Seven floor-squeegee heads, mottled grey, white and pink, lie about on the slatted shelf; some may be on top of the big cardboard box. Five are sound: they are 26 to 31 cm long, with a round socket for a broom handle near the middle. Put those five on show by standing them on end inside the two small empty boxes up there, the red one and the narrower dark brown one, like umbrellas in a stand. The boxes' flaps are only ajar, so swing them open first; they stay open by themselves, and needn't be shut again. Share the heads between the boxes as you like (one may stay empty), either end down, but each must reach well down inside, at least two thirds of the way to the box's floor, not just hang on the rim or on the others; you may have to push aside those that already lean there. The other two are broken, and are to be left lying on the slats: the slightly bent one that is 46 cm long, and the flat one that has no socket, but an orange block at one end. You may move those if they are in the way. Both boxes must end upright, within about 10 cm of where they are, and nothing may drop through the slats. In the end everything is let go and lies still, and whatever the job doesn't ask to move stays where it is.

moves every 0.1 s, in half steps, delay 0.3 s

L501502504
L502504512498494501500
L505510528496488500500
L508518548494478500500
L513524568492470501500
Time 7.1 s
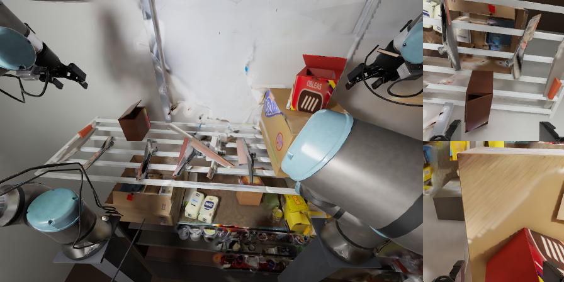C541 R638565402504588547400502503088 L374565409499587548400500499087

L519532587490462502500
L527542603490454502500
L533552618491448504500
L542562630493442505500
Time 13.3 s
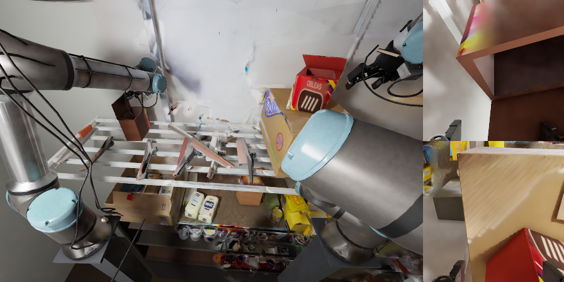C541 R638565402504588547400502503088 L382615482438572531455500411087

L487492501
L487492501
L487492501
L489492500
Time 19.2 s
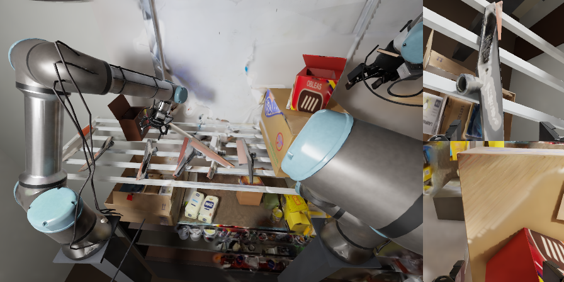C541 R638565402504588547400502503088 L416651437456580459415449491087

L493526494503498501491
L493524494
L493522494
L494520496
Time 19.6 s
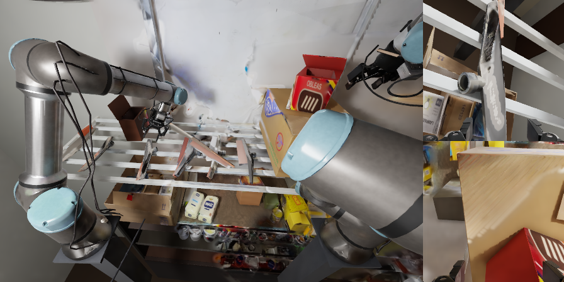C541 R638565402504588547400502503088 L416653437456581460414449491065

L494520496
L494518496
L494516496
L494514496
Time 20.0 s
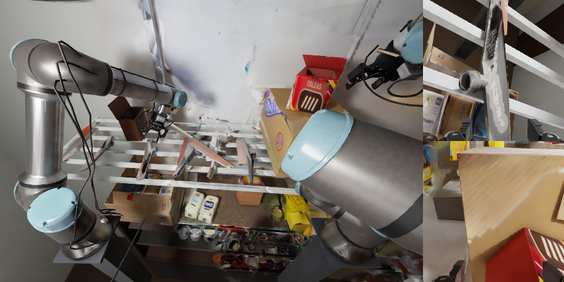C541 R638565402504588547400502503088 L415655436456581461415449489065

L495512498
L495512498
L495510498
L497510497502500499500
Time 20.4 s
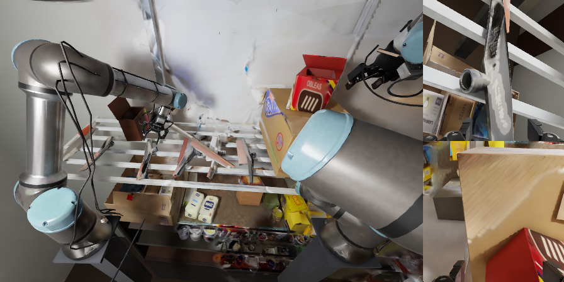C541 R638565402504588547400502503088 L415657436456581461415449489065

L497510497
L497510497
L497508497
L497506497
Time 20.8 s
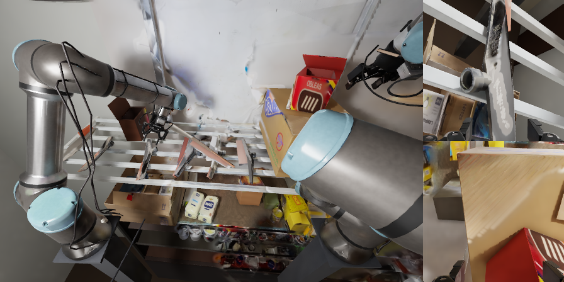C541 R638565402504588547400502503088 L415659436457581461415449489065

L497506497
L497506497
L497508497
L497508497
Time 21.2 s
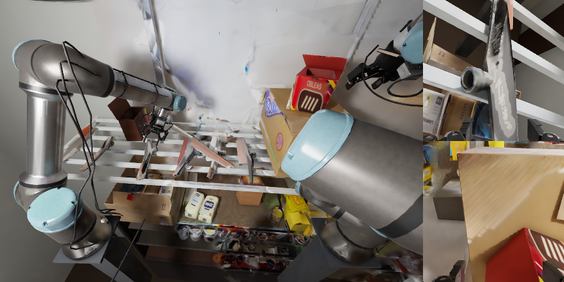C541 R638565402504588547400502503088 L415660436457581461415449489065

L497506497
L497504499
L497502499
hold
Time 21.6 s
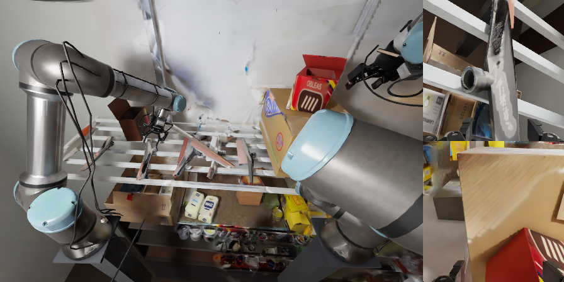C541 R638565402504588547400502503088 L414660436457582461414449489065

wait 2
L497500499501500502460
L497500499501500502460
L499500498501500502460
hold
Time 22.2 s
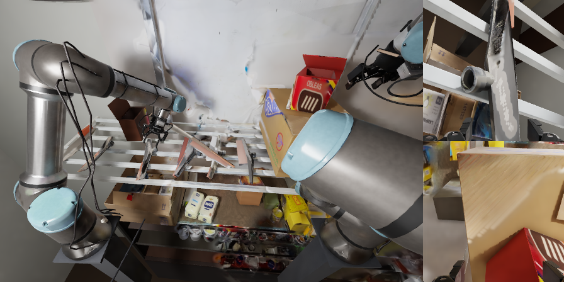C541 R638565402504588547400502503088 L414661435457581461415449489065

L502498499500500500460
L502498499500500500462
L503498501500500500467
L503498501499500498467
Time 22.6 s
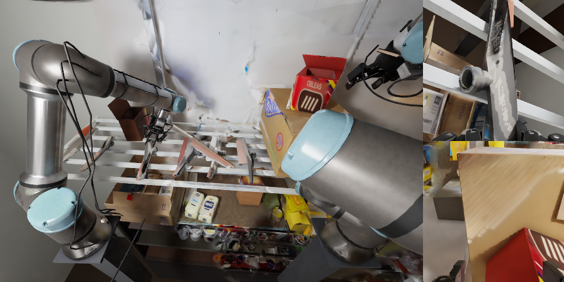C541 R638565402504588547400502503088 L414661435456581461415449489035

L503498501499500498467
hold
L501486502504500499490
L501474502
L498464501508500499490
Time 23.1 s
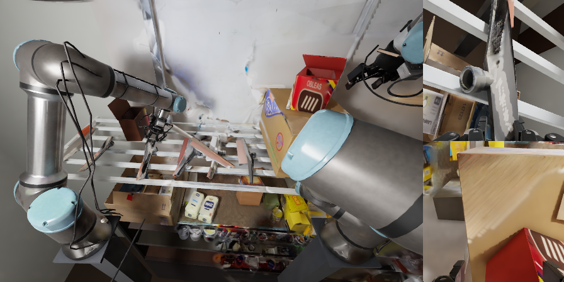C541 R638565402504588547400502503088 L414661435456581461415449489033

L498458501509500501490
L497454499511500500490
L497464499509500501490
L497476499
